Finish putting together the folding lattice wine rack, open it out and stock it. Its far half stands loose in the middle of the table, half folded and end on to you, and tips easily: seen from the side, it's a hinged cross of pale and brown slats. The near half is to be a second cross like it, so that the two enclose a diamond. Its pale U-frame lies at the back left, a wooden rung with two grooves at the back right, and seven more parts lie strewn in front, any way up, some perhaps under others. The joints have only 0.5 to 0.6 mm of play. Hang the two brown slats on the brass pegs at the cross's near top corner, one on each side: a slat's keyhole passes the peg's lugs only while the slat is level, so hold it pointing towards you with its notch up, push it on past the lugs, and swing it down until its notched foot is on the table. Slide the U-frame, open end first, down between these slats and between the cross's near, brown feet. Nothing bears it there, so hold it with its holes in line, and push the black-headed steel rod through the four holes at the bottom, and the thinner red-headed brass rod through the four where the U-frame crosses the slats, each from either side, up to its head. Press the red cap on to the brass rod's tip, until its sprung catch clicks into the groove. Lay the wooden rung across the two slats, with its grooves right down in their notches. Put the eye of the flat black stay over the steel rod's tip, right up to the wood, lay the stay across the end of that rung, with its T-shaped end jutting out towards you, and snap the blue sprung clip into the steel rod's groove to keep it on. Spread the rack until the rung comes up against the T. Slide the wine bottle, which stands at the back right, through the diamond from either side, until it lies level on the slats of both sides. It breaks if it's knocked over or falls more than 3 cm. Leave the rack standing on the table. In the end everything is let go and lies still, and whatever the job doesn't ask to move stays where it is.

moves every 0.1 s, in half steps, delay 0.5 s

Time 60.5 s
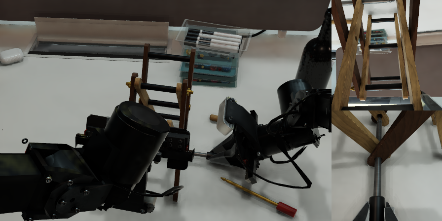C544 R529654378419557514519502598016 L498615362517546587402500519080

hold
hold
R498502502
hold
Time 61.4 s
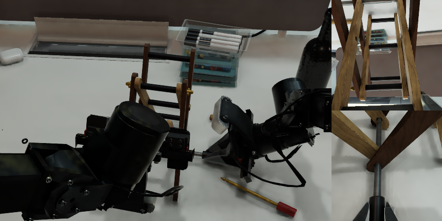C544 R527654378419557514519502598016 L498615362517546587402500519080

R492500503
R494500502
R492500503
R490498503500498500490
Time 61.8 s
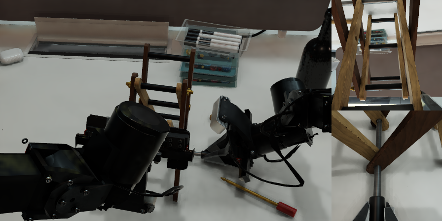C544 R526654379419557514519502598016 L498615362517546587402500519080

R490498503
R492498501
R490496501
R490496501
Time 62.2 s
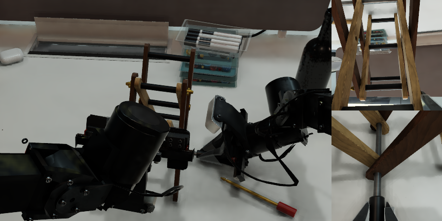C544 R524654379419556514519502598016 L498615362517546587402500519080

R490498501
R490498501
R488498501
R488498501
